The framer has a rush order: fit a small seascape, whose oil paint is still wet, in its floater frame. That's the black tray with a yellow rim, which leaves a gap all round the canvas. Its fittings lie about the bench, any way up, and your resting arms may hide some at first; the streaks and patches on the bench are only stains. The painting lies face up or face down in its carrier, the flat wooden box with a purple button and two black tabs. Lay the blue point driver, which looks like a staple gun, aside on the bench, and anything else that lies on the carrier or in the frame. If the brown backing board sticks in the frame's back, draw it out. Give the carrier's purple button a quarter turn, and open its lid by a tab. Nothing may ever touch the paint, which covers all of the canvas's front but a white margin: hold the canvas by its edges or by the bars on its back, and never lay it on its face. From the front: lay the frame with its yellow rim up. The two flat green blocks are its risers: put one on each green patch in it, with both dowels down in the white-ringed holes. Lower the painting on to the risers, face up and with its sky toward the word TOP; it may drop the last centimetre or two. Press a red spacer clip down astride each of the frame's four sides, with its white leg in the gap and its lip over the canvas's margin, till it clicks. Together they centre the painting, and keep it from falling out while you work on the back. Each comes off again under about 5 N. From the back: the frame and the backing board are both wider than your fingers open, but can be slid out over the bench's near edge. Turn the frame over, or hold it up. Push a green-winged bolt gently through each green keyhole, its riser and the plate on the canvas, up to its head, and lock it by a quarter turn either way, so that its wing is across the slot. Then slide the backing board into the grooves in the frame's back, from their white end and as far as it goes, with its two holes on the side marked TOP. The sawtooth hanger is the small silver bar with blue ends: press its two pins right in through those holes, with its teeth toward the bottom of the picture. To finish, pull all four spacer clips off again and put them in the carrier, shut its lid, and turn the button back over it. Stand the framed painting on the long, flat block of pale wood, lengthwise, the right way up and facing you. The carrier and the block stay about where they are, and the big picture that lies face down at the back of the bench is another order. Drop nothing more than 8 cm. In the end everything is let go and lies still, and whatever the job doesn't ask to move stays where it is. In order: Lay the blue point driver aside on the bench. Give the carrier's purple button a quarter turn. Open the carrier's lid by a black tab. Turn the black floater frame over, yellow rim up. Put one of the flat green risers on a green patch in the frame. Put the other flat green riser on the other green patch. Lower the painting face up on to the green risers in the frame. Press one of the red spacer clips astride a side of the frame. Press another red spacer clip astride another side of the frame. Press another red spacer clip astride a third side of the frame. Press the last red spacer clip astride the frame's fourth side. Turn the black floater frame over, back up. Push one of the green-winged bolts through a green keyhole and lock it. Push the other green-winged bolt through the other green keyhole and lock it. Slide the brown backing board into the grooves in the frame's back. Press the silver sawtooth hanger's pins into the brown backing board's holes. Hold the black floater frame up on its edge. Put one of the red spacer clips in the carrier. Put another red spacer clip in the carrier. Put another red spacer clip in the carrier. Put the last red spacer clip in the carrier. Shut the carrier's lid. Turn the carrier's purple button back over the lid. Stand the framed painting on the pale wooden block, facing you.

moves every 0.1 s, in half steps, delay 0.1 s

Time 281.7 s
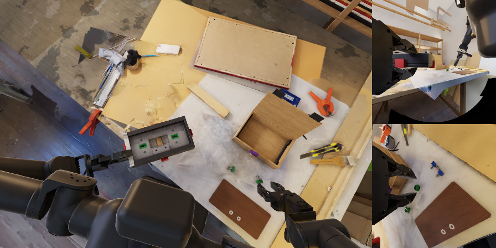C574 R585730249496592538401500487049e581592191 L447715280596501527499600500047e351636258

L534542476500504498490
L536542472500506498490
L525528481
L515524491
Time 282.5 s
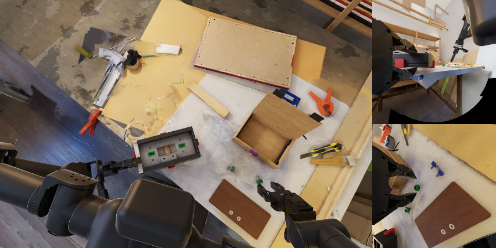C574 R585730249496592538401500487049e581592191 L452728275597502525498600500047e351651261

L506508500
L506506500
L506504500
L506506500
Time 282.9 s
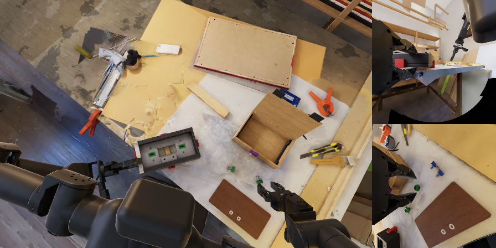C574 R585730249496592538401500487049e581592191 L453731275597501524499600500047e352654262

L504508500
L504506500
L504504500
L504502500
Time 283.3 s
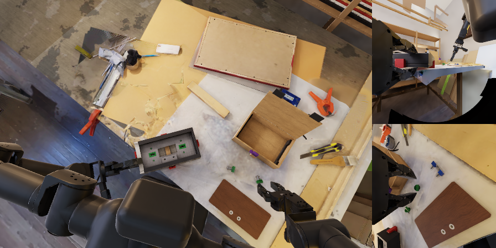C574 R585730249496592538401500487049e581592191 L453732275597500524500600500047e352656262

hold
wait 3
L502502500500502500520
L502502500500502500520
L500500502500500500517
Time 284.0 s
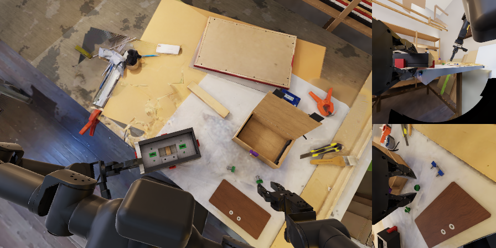C574 R585730249496592538401500487049e581592191 L453732274597500524500600500059e352656262

L500498502500500500507
hold
hold
hold
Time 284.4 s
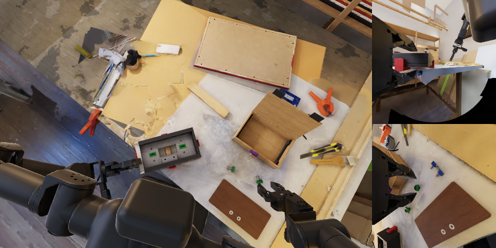C574 R585730249496592538401500487049e581592191 L453732274597500523500600500065e352656262

hold
L486500499
L476500495
L480504495
L482502493
L480500493
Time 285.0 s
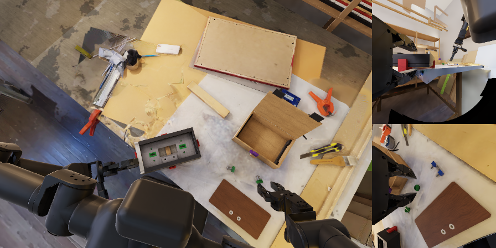C574 R585730249496592538401500487049e581592191 L450732274597500524500600500065e352654262

L480504495
L484504495
L486502495
L488502495
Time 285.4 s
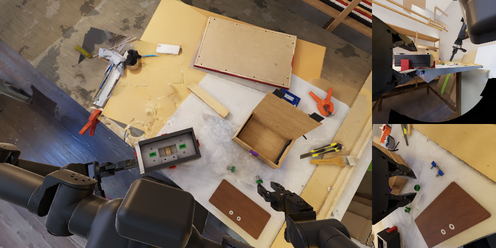C574 R585730249496592538401500487049e581592191 L447732274597500524500600500065e352653261

L488502495
L486502493
L490502495
L496502498
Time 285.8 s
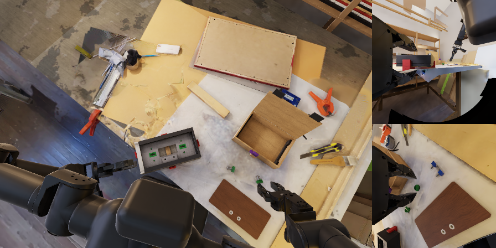C574 R585730249496592538401500487049e580591191 L445732273597500524500600500065e351653261

hold
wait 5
R500476500
R500452500
R504426500
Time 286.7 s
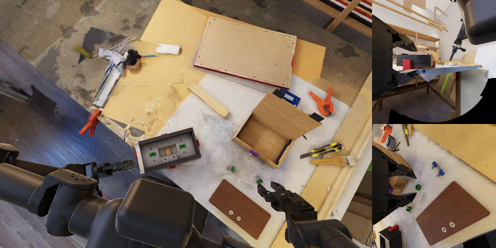C574 R585726249495592538401500487049e576588190 L445732273597500524500600500065e351652261

R504412500
R506406502
R506404504
R506444504
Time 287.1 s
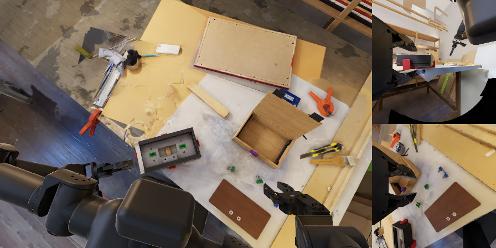C574 R584708248494592538401499488049e563579186 L445732273597500524500600500065e351652261

R506482504
hold
hold
R500500498500502502500e502502498
R500506494500508506500e506504498
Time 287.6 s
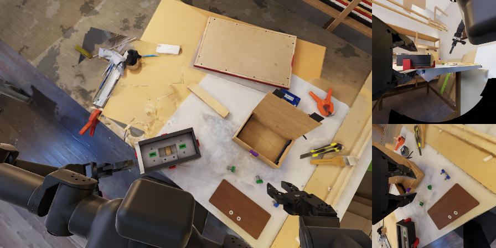C574 R585706249495592538401500488049e558577184 L445732273597500524500600500065e351652261

R503514488497516510500e516508499
R503524480493522516500e522510501
R500530474493528520500e530514504
R494536468491534523500e534518504
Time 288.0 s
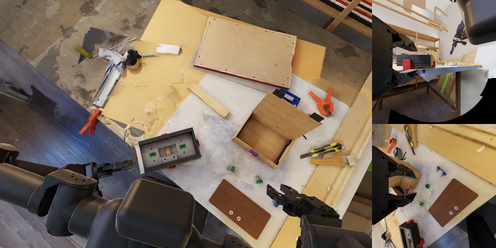C574 R585709246491593537401489503049e563579185 L445732273597500524500600500065e351652261

R488542463488540529500e540522504
R480544463486544535500e546528505
R470546458484548539500e550532503
R460546460483552543500e550536503
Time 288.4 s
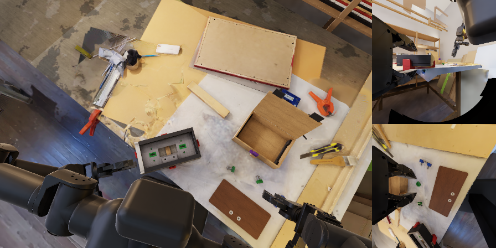C574 R580718238479592532413467537049e571585185 L445732273597500524500600500065e351652261

R450542463483554547500e552542503
R442536468481556551500e552546503
R437530478481556555500e552550501
R439522488483558557500e552556499
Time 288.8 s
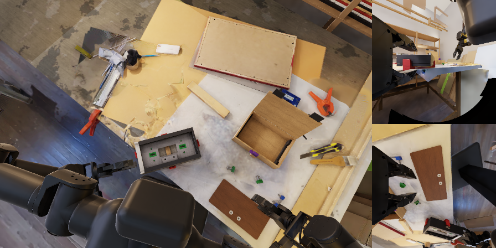C574 R568725233459585534452448571049e581594185 L445732273597500524500600500065e351652261

R442514501485560557500e548558497
R449506511485558557500e544558497
R459500520487558557500e540562494
R476498527489560555500e537562492
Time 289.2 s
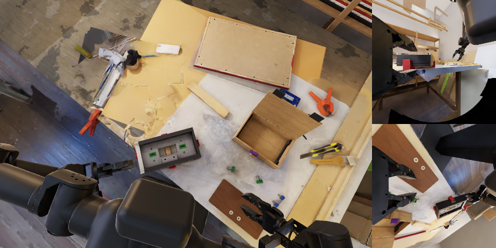C574 R557725237444567549512448585049e590606184 L445732273597500524500600500065e351652261

R492498532491560554500e533564490
R510500533491560552500e529564488
R526504532493558548500e525562487
R540510526493556542500e521560487
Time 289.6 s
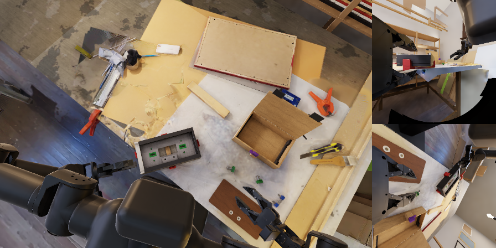C574 R559723246448548571564467569049e596618182 L445732273597500524500600500065e351652261

R551516521496552538500e515556485
R559520512496550532500e513554485
R562524504496546528500e509548485
R562524496497542524500e507544486
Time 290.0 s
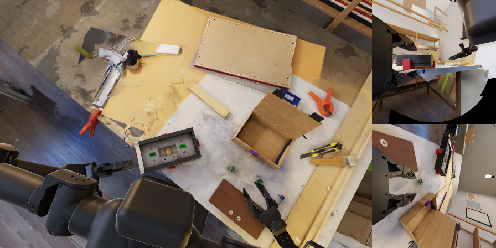C574 R570725250465540585589485544049e599628179 L445732273597500524500600500065e351652261

R557526489497538520500e505538486
R549526487497532514500e503534488
R541522486499524510500e501528490
R531516488500516508500e500520492
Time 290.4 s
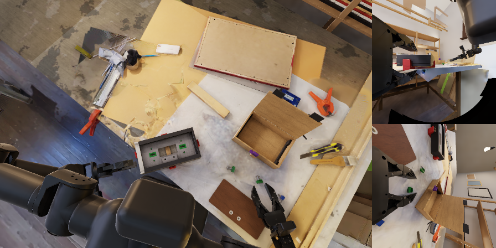C574 R583730249485537592599498517049e600635177 L445732273597500524500600500065e351652261

R517512489498510504500e500512496
R504506494e500504498
R500504496
R498502498
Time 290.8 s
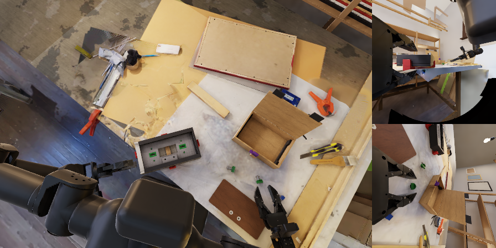C574 R585731248488537592599500513049e600637176 L445732273597500524500600500065e351652261

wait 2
R498508502
R498514506
R497512510
R499510510
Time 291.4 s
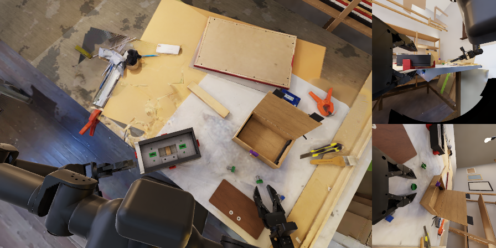C574 R584733249488538592599500513049e600638176 L445732273597500524500600500065e351652261

R499510510
R500510508
R500508508
R500508506
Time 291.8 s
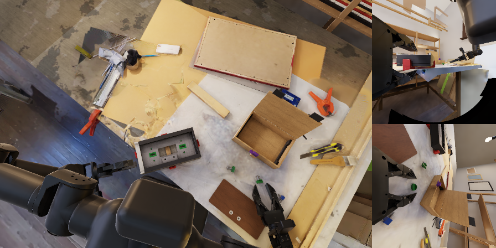C574 R584735250488537592599500513049e600640175 L445732273597500524500600500065e351652261

R500506506
R500506506
R500506506
R500506506
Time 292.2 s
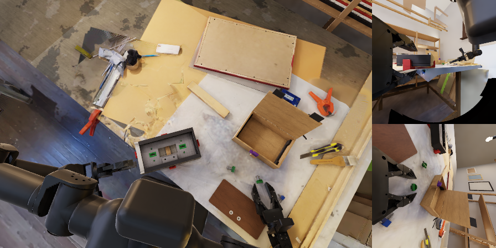C574 R584736251488537592599500513049e600641175 L445732273597500524500600500065e351652261

R502506506
R502506504
R500506504
R500508506
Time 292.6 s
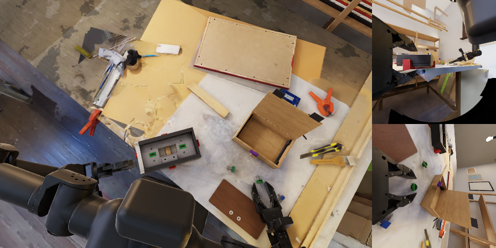C574 R584737252488537592599500513049e600642175 L445732273597500524500600500065e351652261

R500506506
R500506506
R500506504
R502502502502500500460
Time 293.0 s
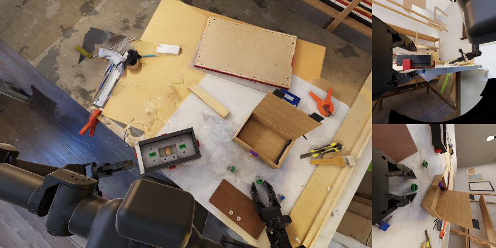C574 R583738253488537592599500513049e600643174 L445732273597500524500600500065e351652261

R502500502502500500460
R500500502500500500462
R500500502500500500474
R500500502500500500474
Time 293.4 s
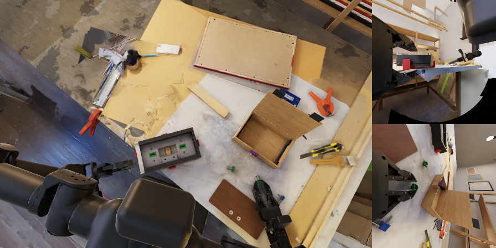C574 R584739253488537592599500512027e600643174 L445732273597500524500600500065e351652261

R500500500500500500474
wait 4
R500486500
R500474500
R500460500
R500452498
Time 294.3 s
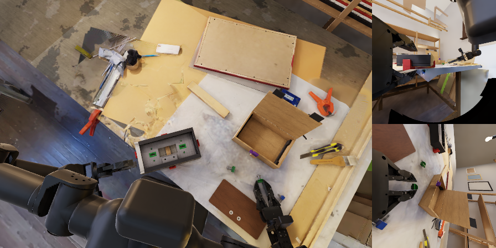C574 R584735254488537592599500512027e600641175 L445732273597500524500600500065e351652261

R500470498
R500492498
R498502498
hold
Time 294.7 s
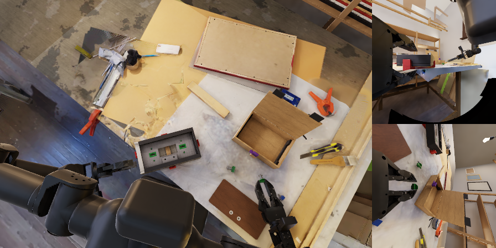C574 R584730254488537592599500513027e600635177 L445732273597500524500600500065e351652261

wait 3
R498498502500498500490e500498502
R493486512504492498490e500492504
R486468529508484492490e501486510
R479452543513476489490e501476516
R469440552515468485490e501470522
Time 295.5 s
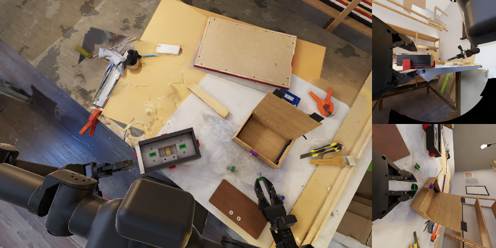C574 R581726257482534592598497521027e600634178 L445732273597500524500600500065e351652261

R459430556517460481490e498464526
R446424557517454479490e496458532
R437422552518448475490e496454538
R423422545520442471490e491452542
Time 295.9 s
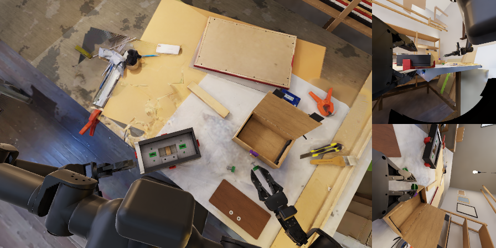C574 R570712267458527586585480548027e599626184 L445732273597500524500600500065e351652261

R416428537520436467490e489450545
R410438527518432463490e485448549
R411448515516430461490e481444553
R412458503515426457490e475444557
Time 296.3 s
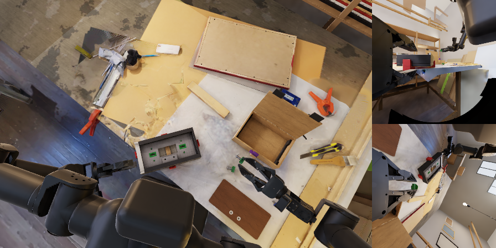C574 R552699272428532562547456577027e597616193 L445732273597500524500600500065e351652261

R418472493515424453490e470444558
R429482488517424453490e466446560
R441492484515424451490e460450560
R453498485515426449490e456450557
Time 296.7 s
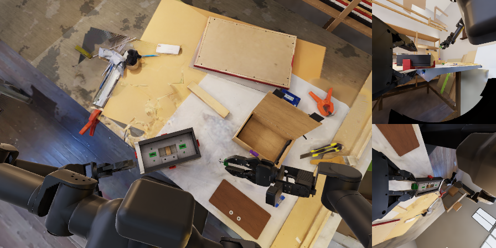C574 R535695268421558517475443578027e589604207 L445732273597500524500600500065e351652261

R464502492517428449490e452454557
R474504500517430449490e451458555
R481502509519432451490e449464553
R485500517521436453490e447468549
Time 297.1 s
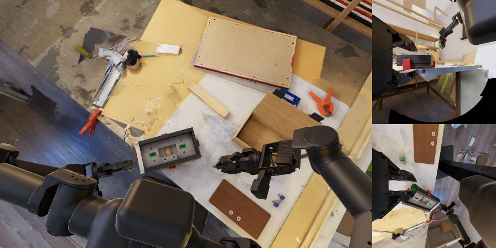C574 R530697267447584490422456545027e580596218 L445732273597500524500600500065e351652261

R484498527521440457490e447472547
R482494533520444461490e449476543
R480490537520450465490e452480539
R476486539520456469490e454484533
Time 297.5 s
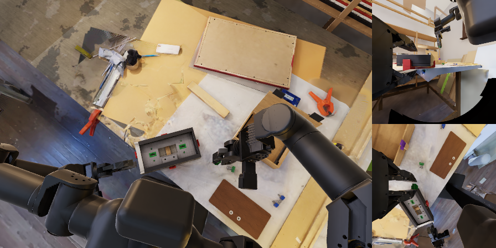C574 R529696272476596487403477508027e571591225 L445732273597500524500600500065e351652261

R476486539518460473490e460488528
R474488534515466479490e466492524
R474488529513474485490e473492518
R481490521511482489490e479494511
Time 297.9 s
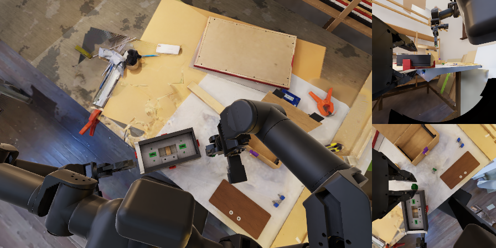C574 R525694279496600496402496481027e563588231 L445732273597500524500600500065e351652261

R489494513506490494490e488496505
R494498506e494498504
hold
hold
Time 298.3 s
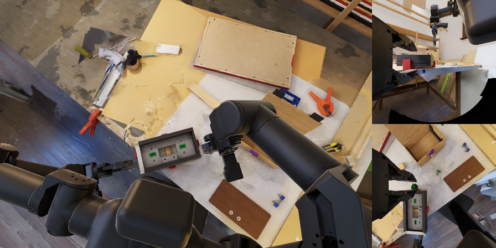C574 R523693281500600499403500474027e561588232 L445732273597500524500600500065e351652261

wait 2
R494506504e500506508
R481528517500498498490e500522532
R460556534502496496490e498544562
R436580536e495566582
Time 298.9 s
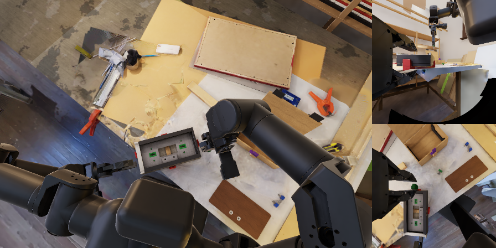C574 R519698286503600501404503473027e560593239 L445732273597500524500600500065e351652261

R418590529e495584588
R411590519e493594584
R409580509496500506490e490592572
R424564499496502508490e491578554
